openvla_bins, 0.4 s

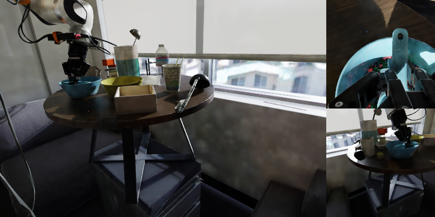R -381 -110 777, -10 99 -8, -94 -7 33, 22. Camera 227, -5 -93 -36

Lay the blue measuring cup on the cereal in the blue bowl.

128 129 128 128 128 128 129
